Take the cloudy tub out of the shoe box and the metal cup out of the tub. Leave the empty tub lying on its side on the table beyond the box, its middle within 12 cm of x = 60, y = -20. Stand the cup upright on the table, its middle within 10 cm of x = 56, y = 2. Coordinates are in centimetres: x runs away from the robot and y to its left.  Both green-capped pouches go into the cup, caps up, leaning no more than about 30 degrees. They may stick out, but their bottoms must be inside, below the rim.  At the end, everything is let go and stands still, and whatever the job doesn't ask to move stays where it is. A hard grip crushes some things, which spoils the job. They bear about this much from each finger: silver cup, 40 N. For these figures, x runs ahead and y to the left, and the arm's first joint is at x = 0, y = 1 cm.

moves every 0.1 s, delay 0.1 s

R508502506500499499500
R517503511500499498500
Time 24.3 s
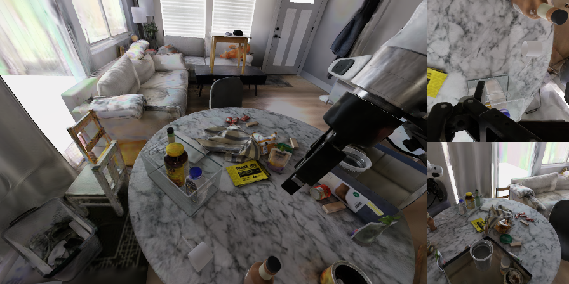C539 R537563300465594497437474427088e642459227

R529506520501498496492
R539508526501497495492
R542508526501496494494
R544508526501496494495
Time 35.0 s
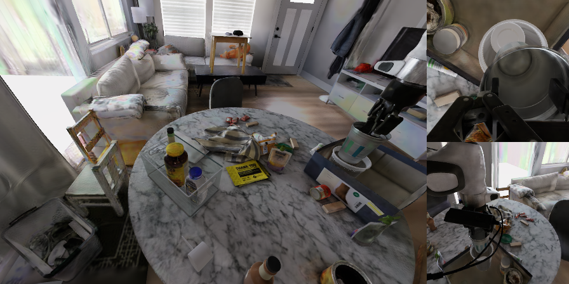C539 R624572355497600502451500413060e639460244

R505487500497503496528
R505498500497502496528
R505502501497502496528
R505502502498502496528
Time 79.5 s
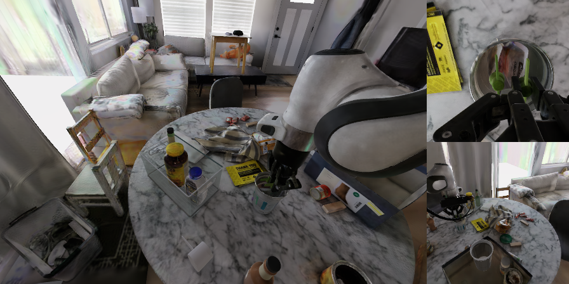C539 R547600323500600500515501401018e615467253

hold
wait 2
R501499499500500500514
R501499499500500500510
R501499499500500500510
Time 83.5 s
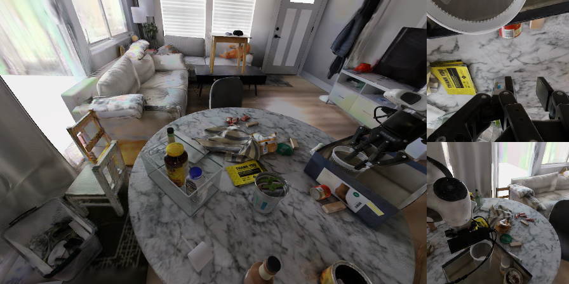C539 R606585335453588494521505402033e642460241

R542505515498498509500
R536506514498499506500
R536507515498499505500
R531507514498498505500
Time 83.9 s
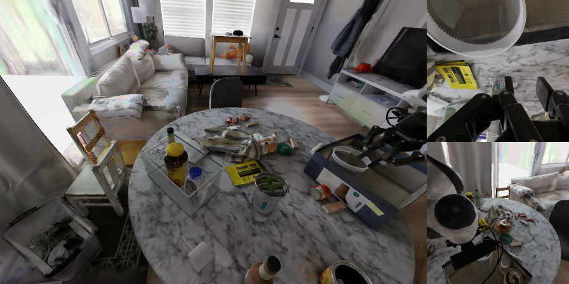C539 R617585337445583494521507403033e642461245

R529506513498498505500
R528507512498499504500
R525507511498499503500
R521506510498499502500
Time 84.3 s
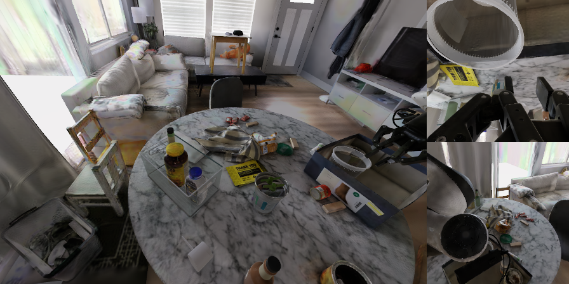C539 R625585339440579493522508403033e642462250

R518506509498499502500
R516506508
R515506507498499501500
R514506506
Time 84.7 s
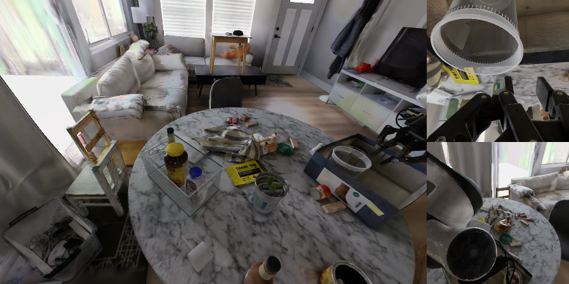C539 R629586341437577492523509403033e641463254

R514505506498500501500
R513505506
R510505505
R508505504
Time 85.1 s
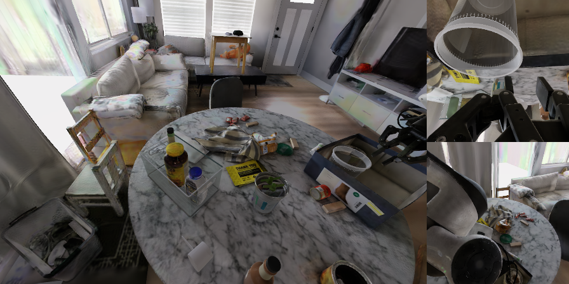C539 R631586342436576492523509403033e641464256

R506505503
R505504503
R505504503
R505504502
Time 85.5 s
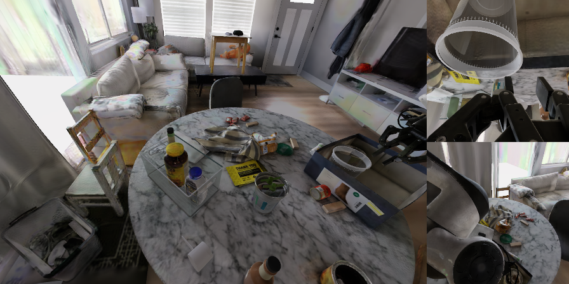C539 R632586342436576492523509403033e641465257

R504503501
R502502501
hold
hold
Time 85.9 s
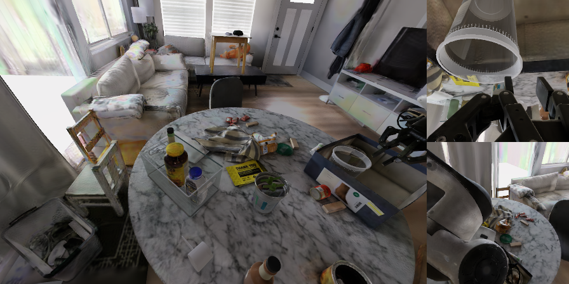C539 R633587342436577491523507403033e641465259

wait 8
R494507498
R490515497
R485523496
R485528497
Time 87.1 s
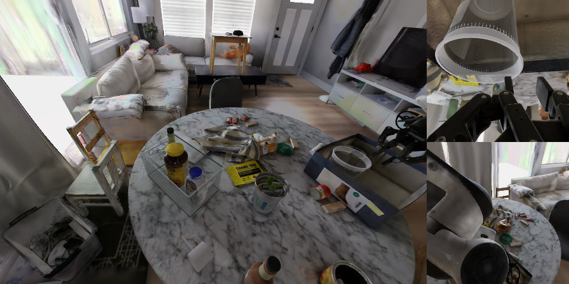C539 R632588342436576490523507403033e640466260

R487530499
R491527500
R493524501
R495520501503500499500
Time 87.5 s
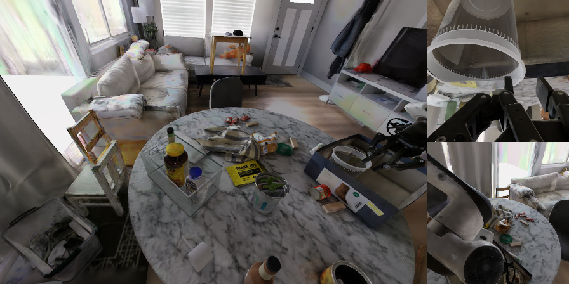C539 R628593341435575489523505403033e638467262

R496518501503500499500
R497518501503500498500
R497518501503500498500
R496518501503500498500
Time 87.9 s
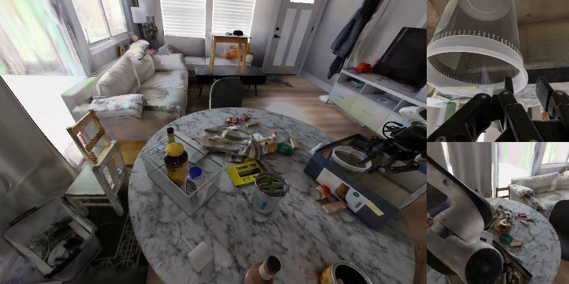C539 R626596341435575488523505403033e637468264

R497516501503500498500
R499513501503500498500
R500511501503500498500
R501510501503500498500
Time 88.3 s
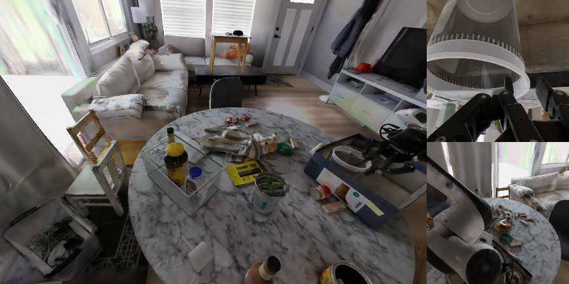C539 R625598341435575488523505403033e637468265

R501509501503500498500
R501509501503500498500
R500508501
R500506500
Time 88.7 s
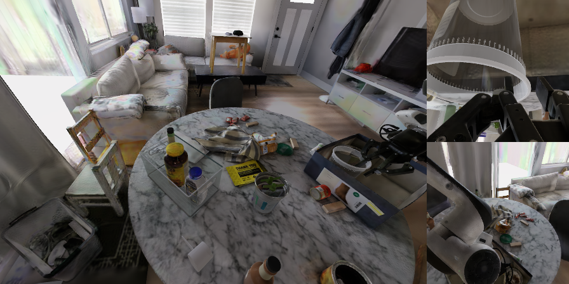C539 R625600341435576490523506403033e637469265

R500503500
hold
hold
hold
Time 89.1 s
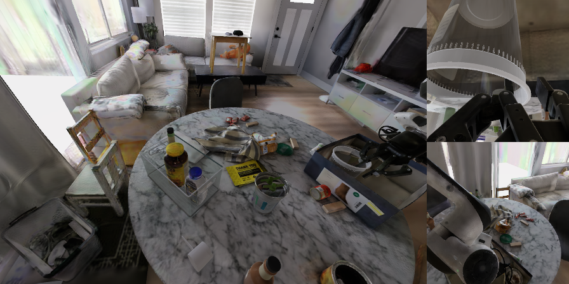C539 R625601341436576490523507403033e636469266

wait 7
R500499500500500500467
R500499500500500500467
R500499500500500500471
R500499500500500500480
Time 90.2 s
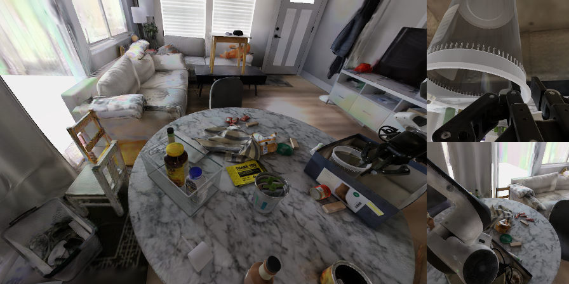C539 R625601341436576490523507403015e636469266

R500499500500500500490
R500499500500500500494
R500499500500500500494
R500499500500500500494
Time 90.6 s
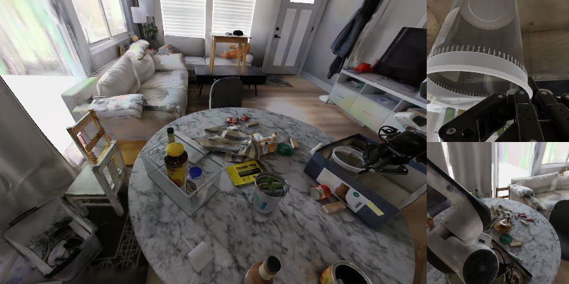C539 R625601341436576490523507403006e636469265

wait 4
R502491500
R504483500
R507476500
R508470498
R507461497
R505454496
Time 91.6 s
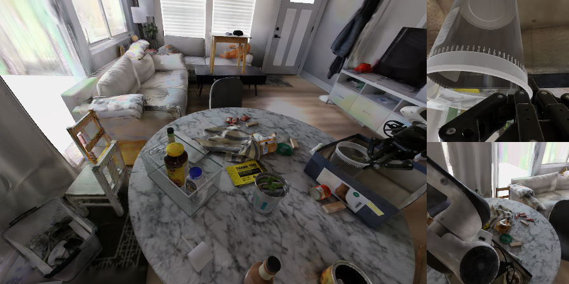C539 R627595342436577492523509403007e638467262

R503446496
R502440496
R501438495
R501438495
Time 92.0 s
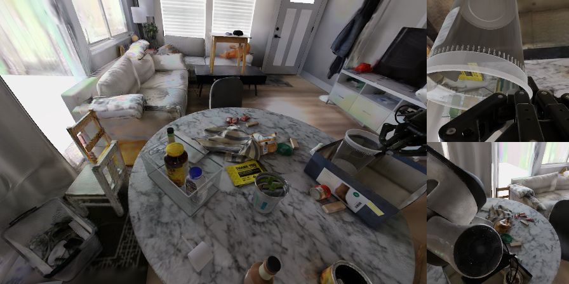C539 R628581343436577493523509403007e642463253

R501447494497499500494
R502457494497499500494
R502474493496499499494
R502488493496499499494
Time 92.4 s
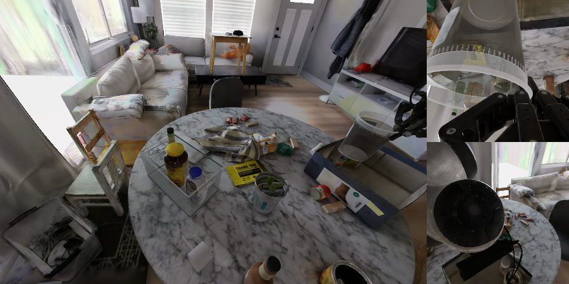C539 R628565344435576494523511403007e645461244

R502497494496499499494
R502501494496499499494
R502502494496499499494
R502502494496499499494
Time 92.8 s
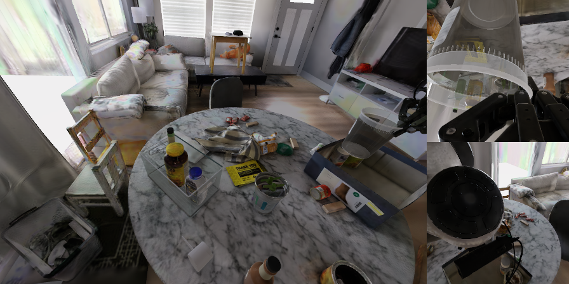C539 R628563343435576493522511403006e646460243

R502502496496499499494
R502501498
R502501501
R502501503
